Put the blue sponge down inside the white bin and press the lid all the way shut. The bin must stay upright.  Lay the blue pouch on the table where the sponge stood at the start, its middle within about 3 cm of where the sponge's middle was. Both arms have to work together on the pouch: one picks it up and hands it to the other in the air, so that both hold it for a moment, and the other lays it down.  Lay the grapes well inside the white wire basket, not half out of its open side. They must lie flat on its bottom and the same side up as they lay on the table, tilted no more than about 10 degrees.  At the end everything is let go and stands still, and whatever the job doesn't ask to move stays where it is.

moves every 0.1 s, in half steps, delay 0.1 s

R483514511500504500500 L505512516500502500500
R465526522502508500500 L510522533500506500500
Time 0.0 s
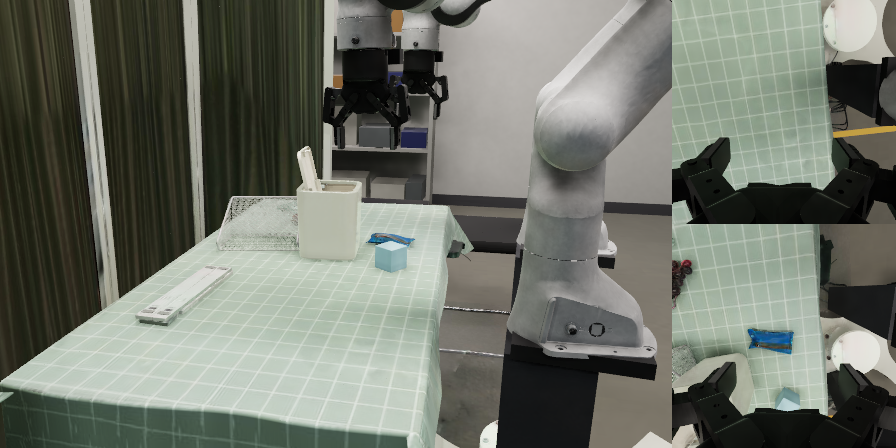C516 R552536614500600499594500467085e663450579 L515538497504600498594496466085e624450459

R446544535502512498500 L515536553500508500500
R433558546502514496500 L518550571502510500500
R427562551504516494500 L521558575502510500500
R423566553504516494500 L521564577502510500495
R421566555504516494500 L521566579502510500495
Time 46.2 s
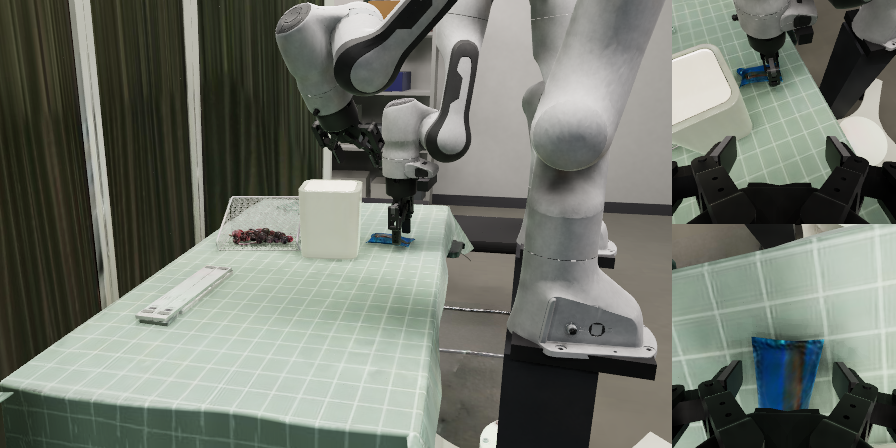C516 R543608600505600507462508408075e598449590 L514550543535579551583500444075e590442472

R484516507
R484514505
R484514505
R486514505
R490512503
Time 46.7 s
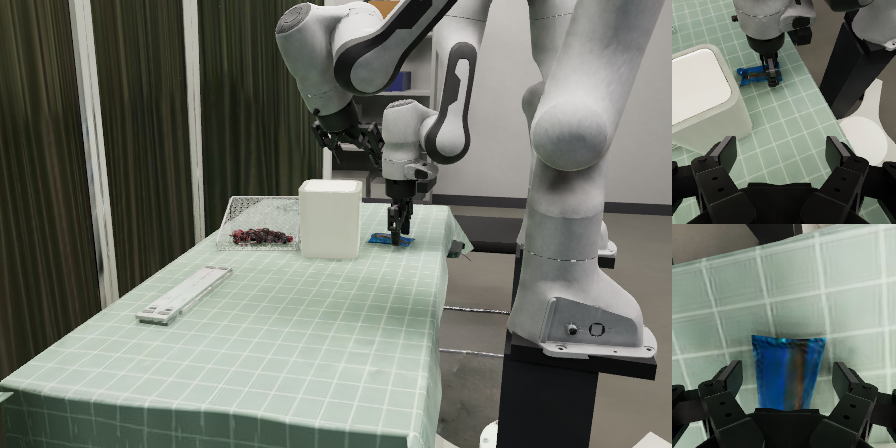C516 R542609600504600507462507408075e596450590 L514550543535579551583500444075e590442472

R492508502
R496504500
hold
hold
R502496500
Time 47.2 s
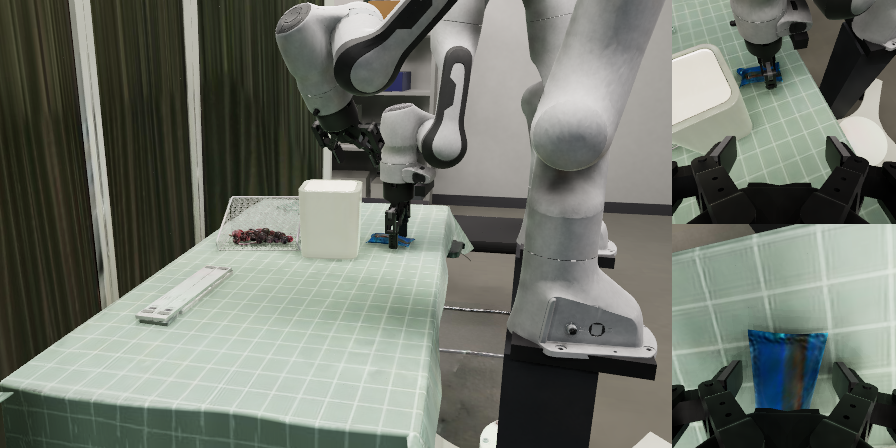C516 R541611601503600507462508408075e593451589 L514550543535579551583500444075e590442472

R502496500
R502496498
R502496498
R502496498
R502496498
R502496498
R502496498
R502496498
R502496498
R504496500
R504498500
R506500500
R506500500
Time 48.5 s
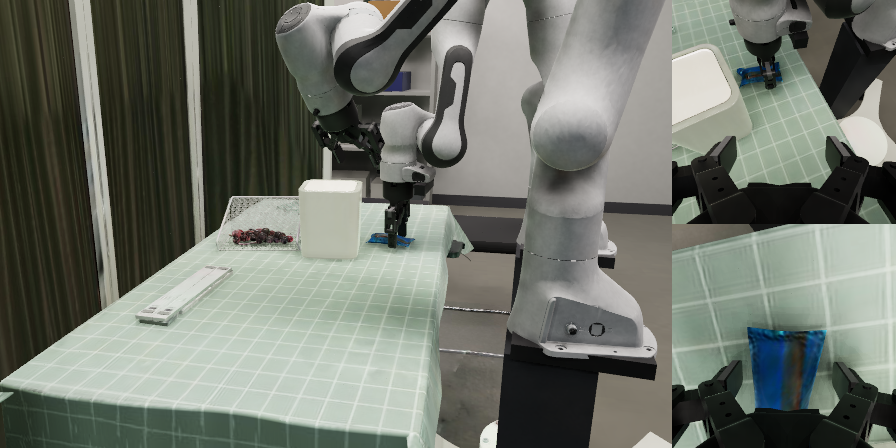C516 R541610600503600507462507408075e594451589 L514550543535579551583500444075e590442472

R504500500500500500465
R502500500500500500465
R500500500500500500469
R498500500500500500479
R500500502500500500488
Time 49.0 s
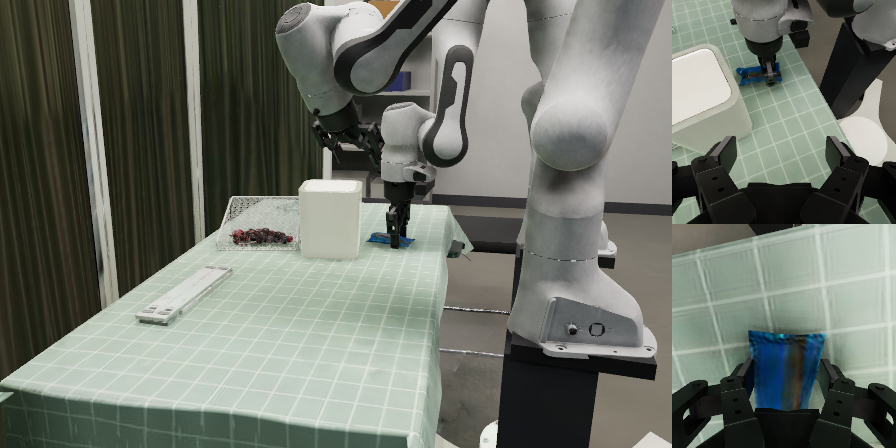C516 R541610600503600507462507408052e595451589 L514550543535579551583500444075e590442472

R500502502500500500488
R500502502500500500488
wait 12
R508478496500498500490
R516454493500494500490
R529414484498470498490
R541378475496448498490
R544352459496432498490
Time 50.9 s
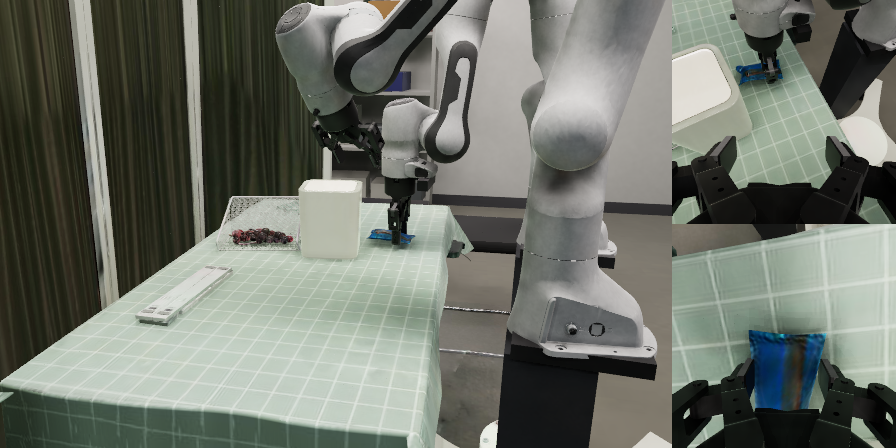C516 R542606600503600507468507405052e601449590 L514550543535579551583500444075e590442472

R545338447494424500490
R536338430494420500490
R527346418494416500490
R508362405494416500490
R492378398494416498490
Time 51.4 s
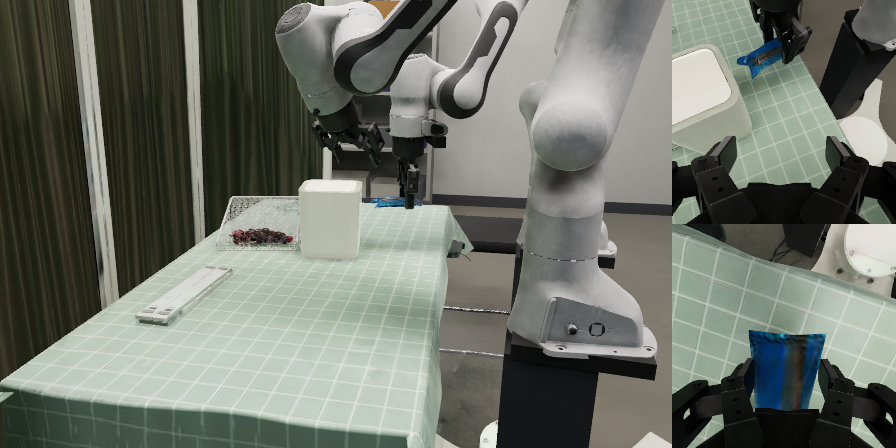C516 R544581590501600505515505401052e631443595 L514550543535579551583500444075e590442472

R469400392494416498490
R449416387494416496490
R431438390496418494490
R417454395498422492490
R419474417499434490490
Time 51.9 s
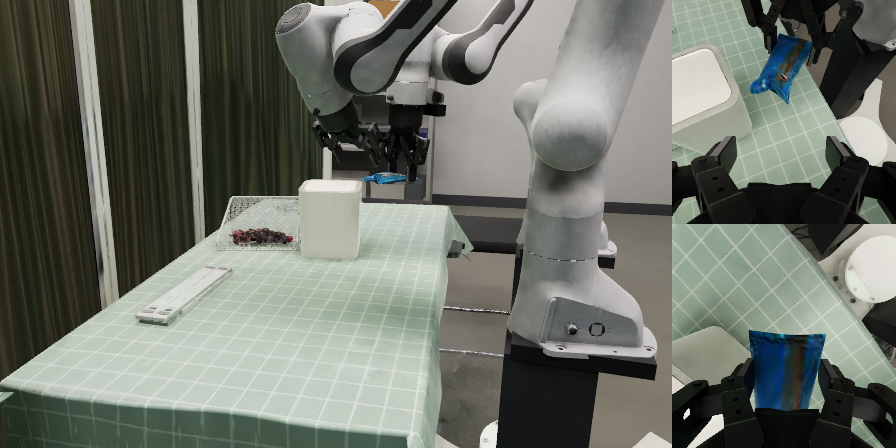C516 R537563571496600501564503423051e639444599 L514550543535579551583500444075e590442472

R422488437499446490490
R448500463501466490490
R469504482501482490490
R488502493502492492490
R498498496500496492490
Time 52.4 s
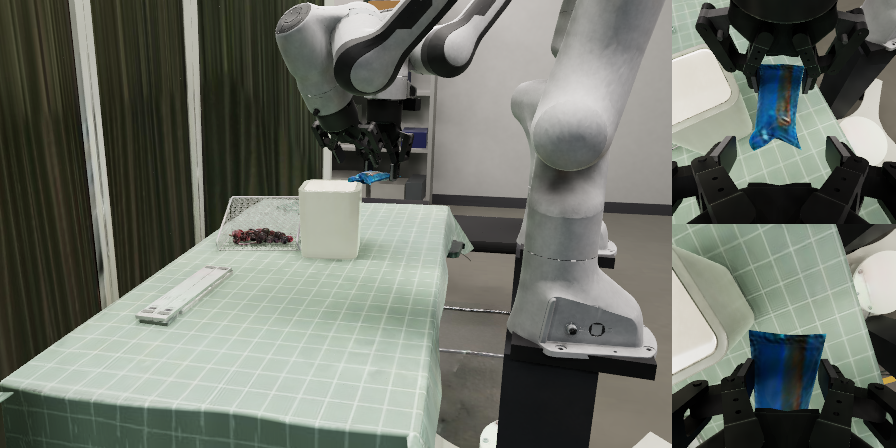C516 R526561561497600500582502443051e628443595 L514550543535579551583500444075e590442472

R502494496500498494490
R504494494500500494490
R504494494
R502496494
hold
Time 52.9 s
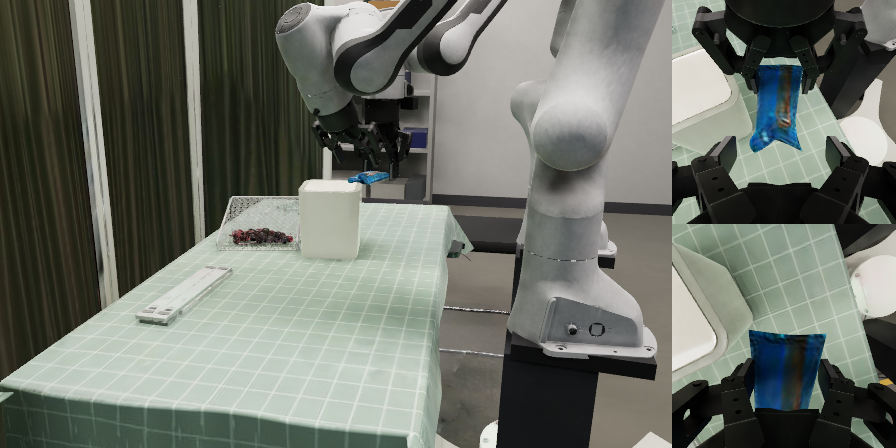C516 R526561561500600500583500445051e626443594 L514550543535579551583500444075e590442472

hold
hold
hold
hold
hold
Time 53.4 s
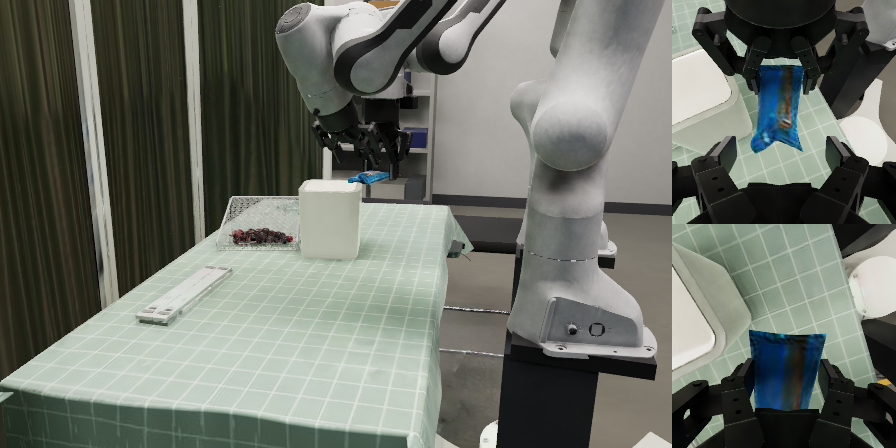C516 R526561561500600500583500444051e626443594 L514550543535579551583500444075e590442472

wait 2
L507514510
L511526517
L516538525
L518544531
L516542535
L512536533
L508526526
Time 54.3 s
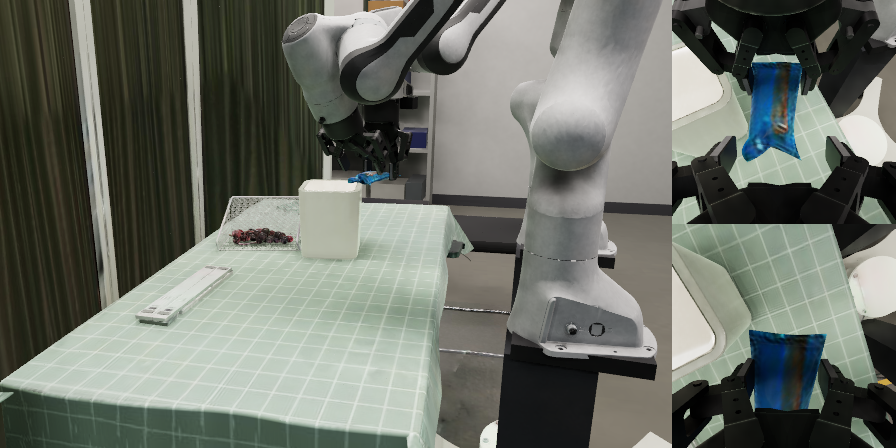C516 R526561561500600500583500444051e626443594 L517555546535580549583499444075e589442473

L503522524
L503520522
L505522524
L505524524
L507524524
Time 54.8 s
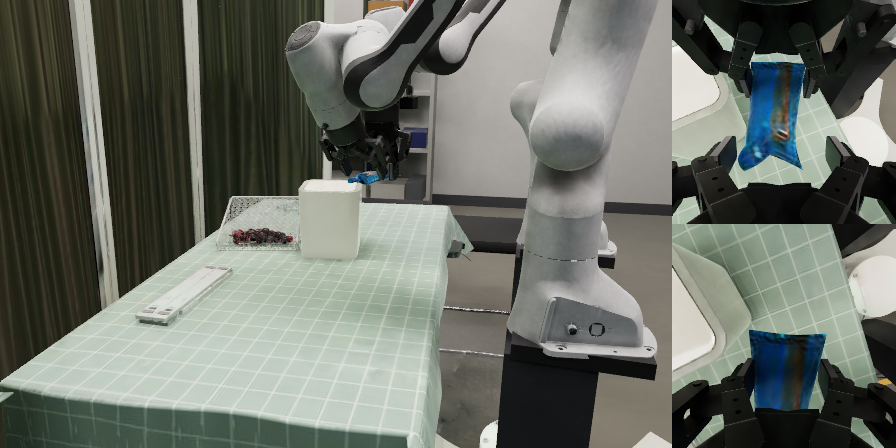C516 R526561561500600500583500444051e626443594 L518558548535580549583498444075e587443474

L503520520
L501516518
L499512516
L499510514
L499508514
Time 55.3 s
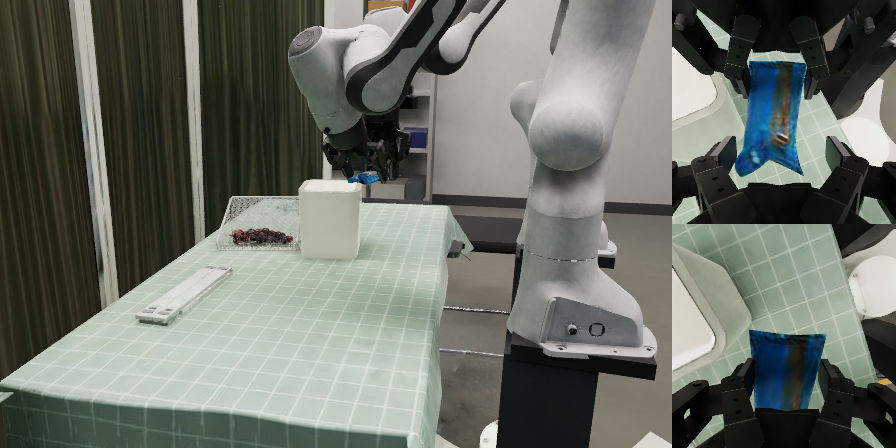C516 R526561561500600500583500444051e626443594 L519560548535580549583498444075e586443475

L501508514
L501508512
L500506508
L500504504
hold
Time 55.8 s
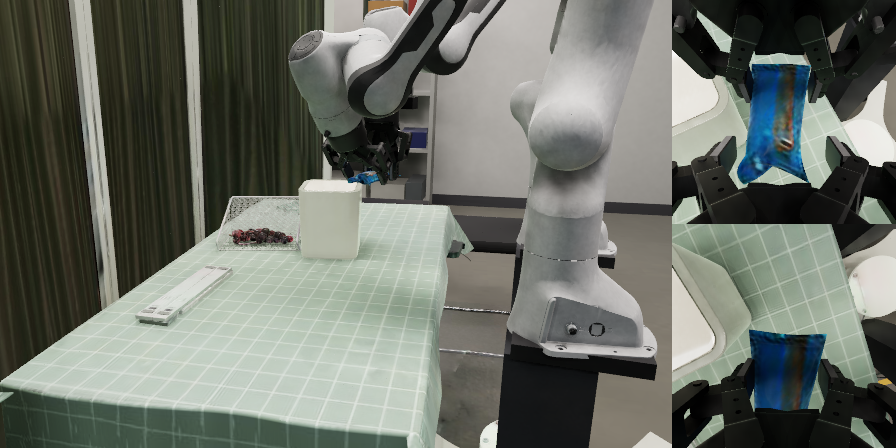C516 R526561561500600500583500444051e626443594 L519561550535579551583500444075e585443475

hold
hold
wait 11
L500498500500498500465
L500498500500498500465
L500498500500498500468
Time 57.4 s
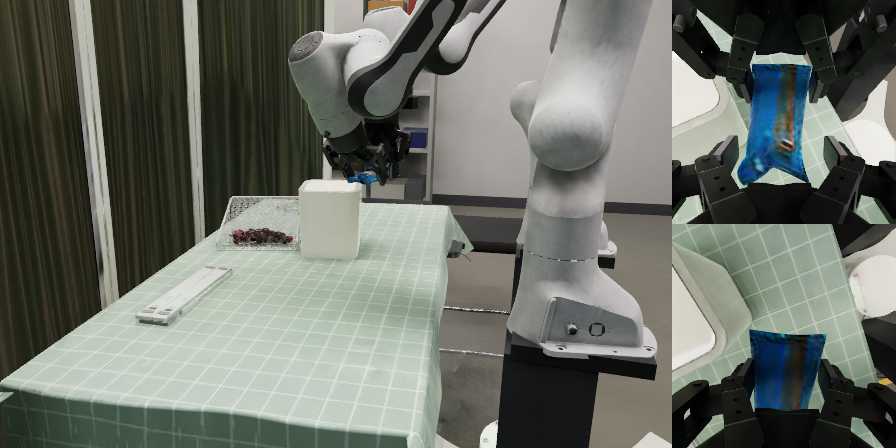C516 R526561561500600500583500444051e626443594 L519561550535579551583500444067e585443475

L500498500498498500477
L506500498498500498485
L506502498498500498488
L506502498498500498489
L506502498498500498489
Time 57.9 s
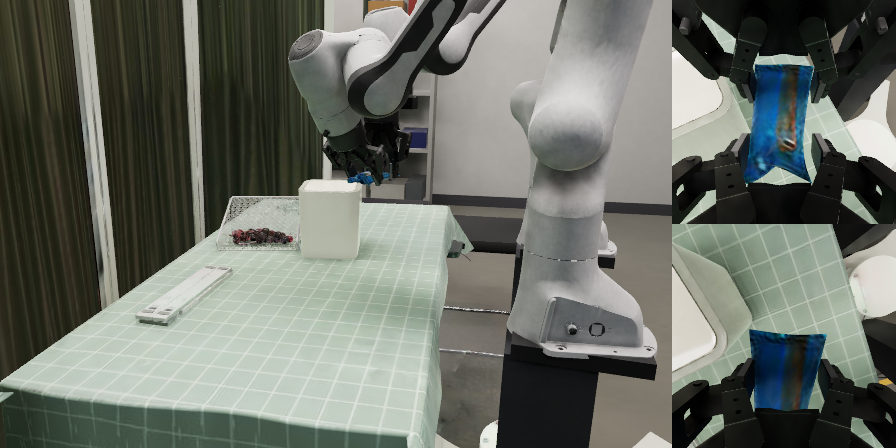C516 R526561561500600500583500444051e626443594 L518561551534579551583501444051e585443475

L504502498
L504502498
L504502498
L504502498
L504502498
L504502498
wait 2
R500500500500500500525
R500500500500500500525
R498498500500500500524
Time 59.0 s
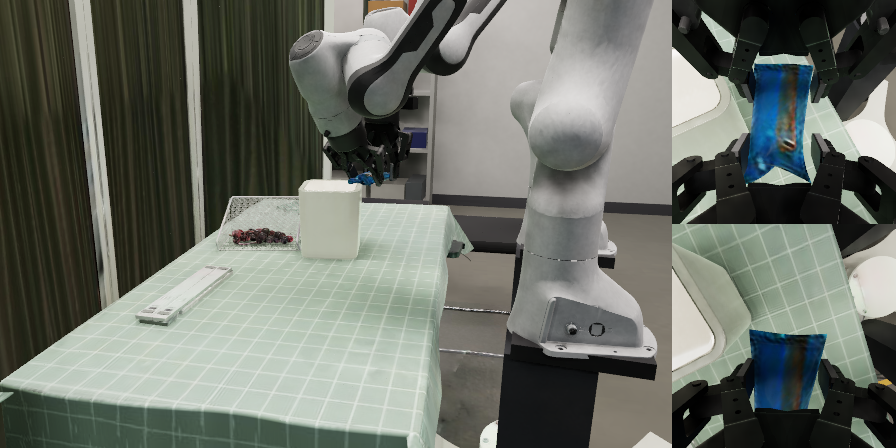C516 R526561561500600500583500444057e626443594 L519561550534579551583499445050e585443475

R500500500500500500515
R500500500500500498506 L494496500
L494496500
L494496500
L494496500
L494496500
L494496500
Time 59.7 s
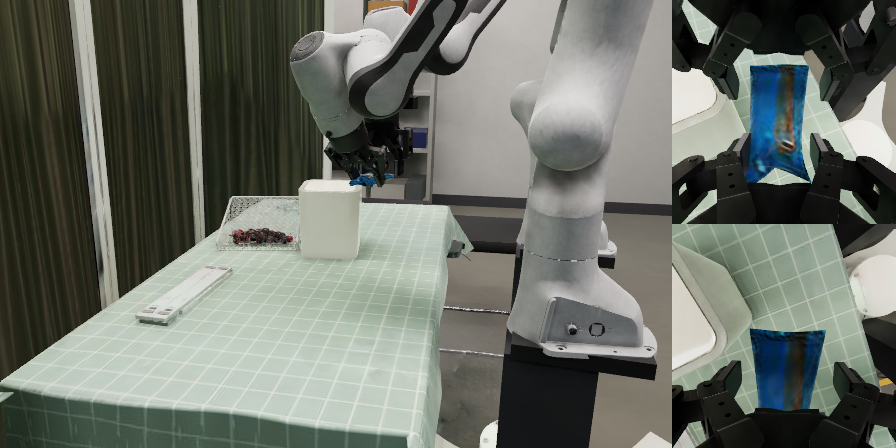C516 R526560561500600500583500444076e626443594 L519561550535579550583499445049e585443475

L496498500
hold
R507484516 L487504485
R514464529 L480508467
R521452553 L491536477
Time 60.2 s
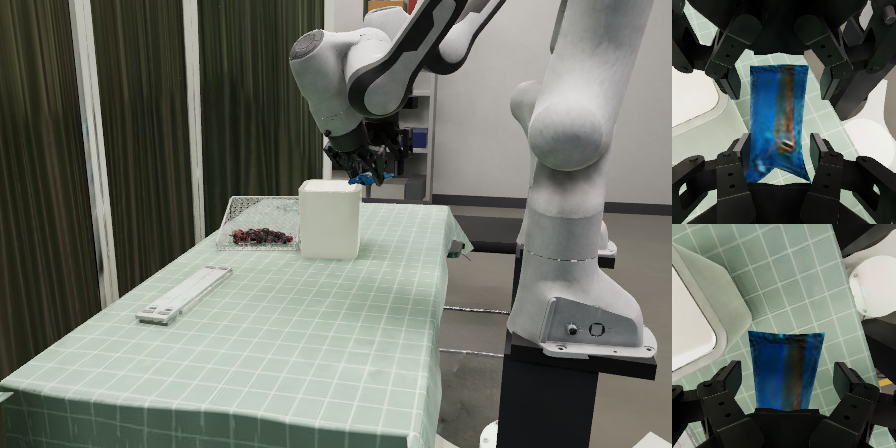C516 R526560561501600500583500444076e627443595 L519561550534579550583500444049e585443475

R527444574 L507562490
R531446586 L526582504
R536454598 L533600516
R540464602 L536606526
R544472601500496504500 L534608528
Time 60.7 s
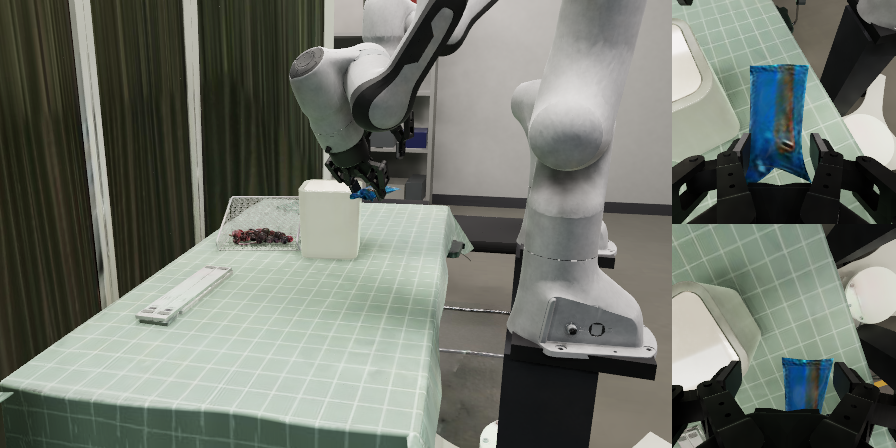C516 R528552573502600500582498442076e634443600 L520569548535579550582500443049e581443477

R544478601500494504500 L532610528
R546480601500494504500 L530610524
R544482599502494504500 L527610522
R544486599502496504500 L523610519
R540490596 L519606515
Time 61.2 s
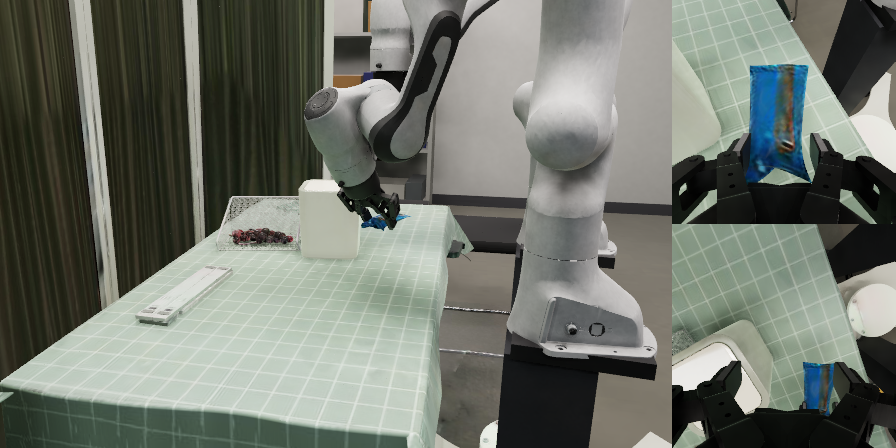C516 R533547590502600499582498443076e645445606 L527586551536578551582500442049e571446485

R537494586 L513596513
R532496566502494502500 L505578512
R527498554502494502500e538510496 L499566514
R525500547502494502500e532508492 L495556512
R523502543504494502500 L495550512
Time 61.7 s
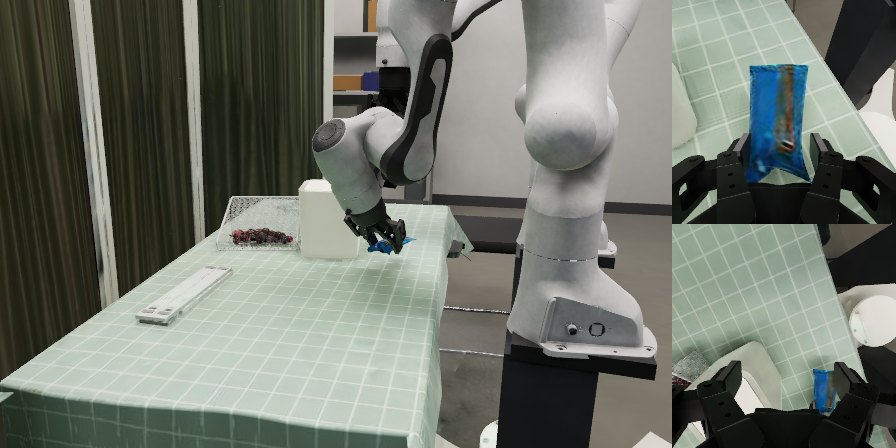C516 R537545603501600498582498442076e651447608 L530599552536578550582499442049e562451491

R522502539504496502500 L497546510
R520502527 L497538510
R517502519 L497536510
R517502513502494502500 L497536508
R517502511504494502500 L497536508
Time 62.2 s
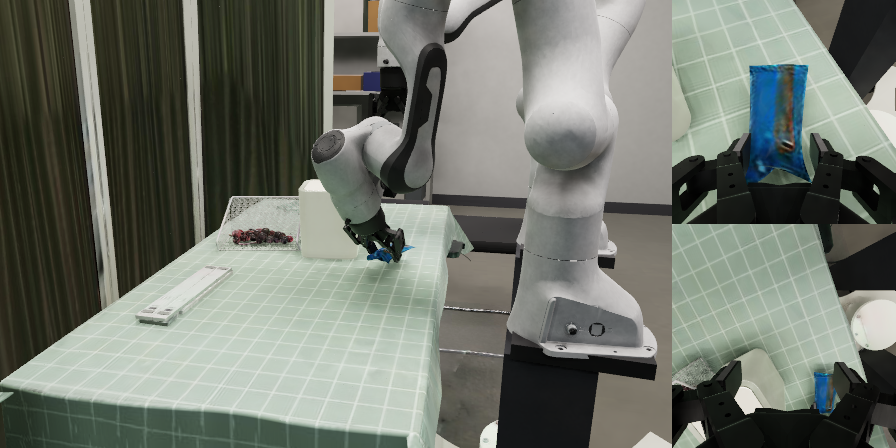C516 R538546608501600499582498443076e652447607 L529603552536578550582499442049e558453494

R515502509 L498538508
R510500505 L498538508
R504498502 L498532508
L498526506
L498522506498494502490
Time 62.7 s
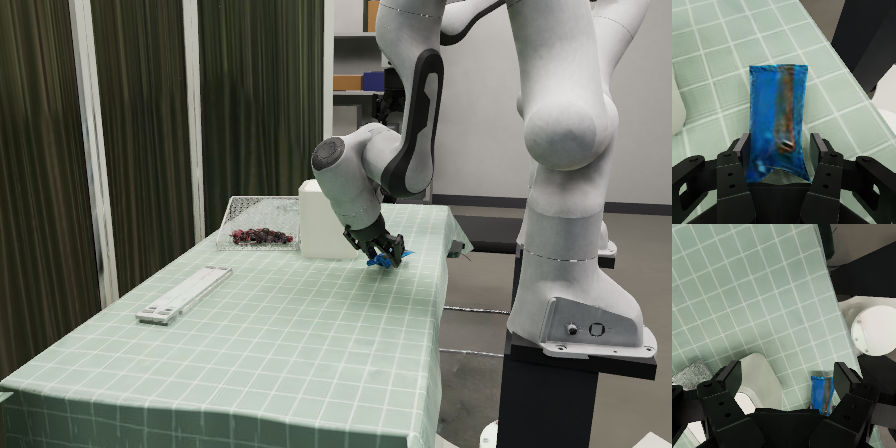C516 R540546609500600500583500444076e655448607 L529606553536578550582499442048e556455495

R496500498 L498518506498494502490
L498518506498494502490
L498518506
R498504502 L500516506
R498504502 L500512504
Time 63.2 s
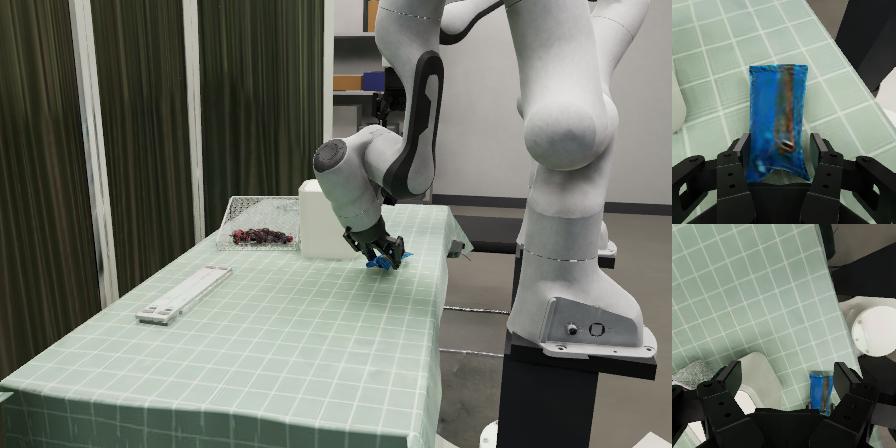C516 R540545609500600500583500445076e655448607 L529608553535579551583500444048e555455496

R498504500 L498506502
R496502500
R496502500
hold
R496500500
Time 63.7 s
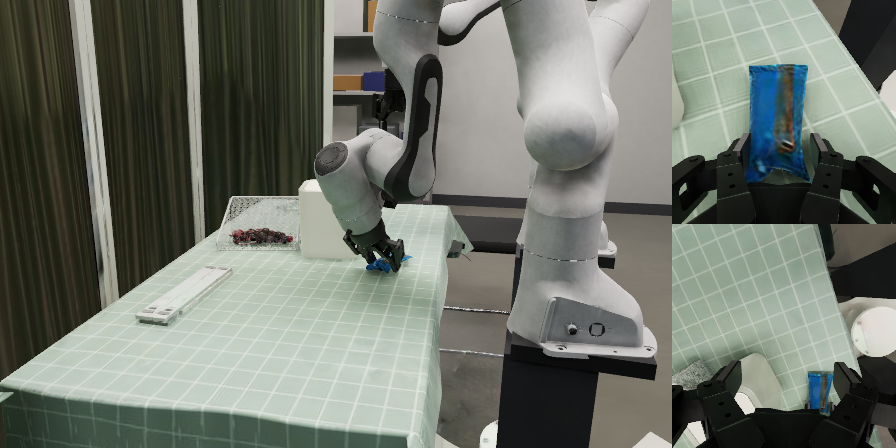C516 R540546609501600500583500445076e655448607 L529609554534579551583500444048e554456497

R496498500
R496498500
R496498500
R496498500
R496498500
R496498500
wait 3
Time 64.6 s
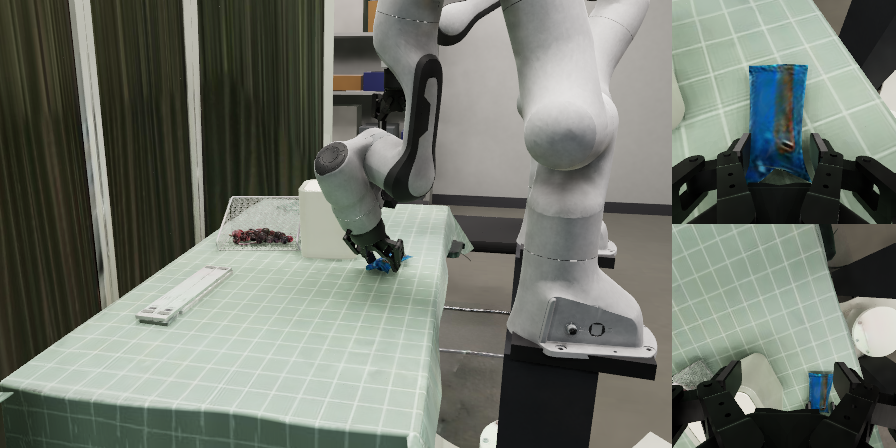C516 R540546609500600500583500445076e655448607 L529609554534579551583500444048e554456497

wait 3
L502498498500500500524
L502498498500500500524
L502498498500500500524
L502500498500500498515
L502500498500500498507
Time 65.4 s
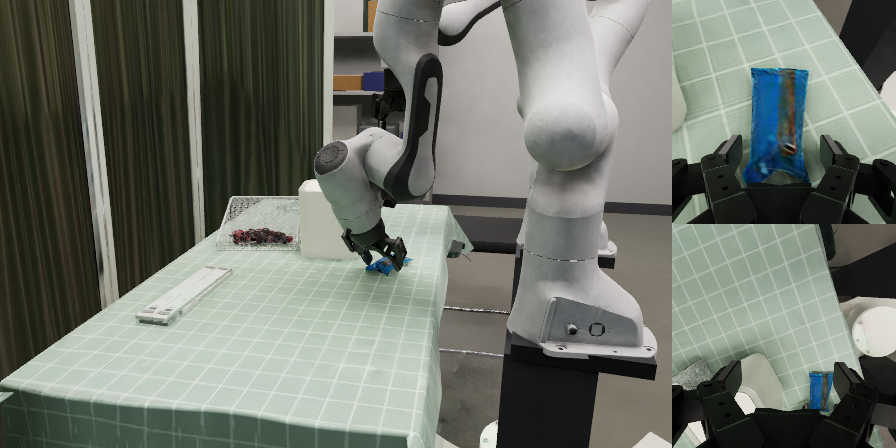C516 R540546609500600500583500444076e655448607 L529609554534579551583500444069e554456497

L504500498
hold
hold
hold
hold
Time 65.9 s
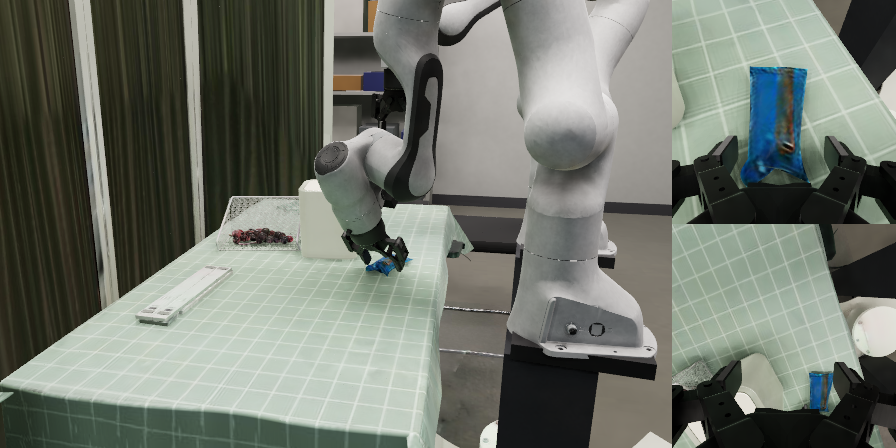C516 R540546609500600500583500444076e655448607 L529609553534579551583500444073e554456497

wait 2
L496480494
L491462489
L485432477
L480406469
L480390463
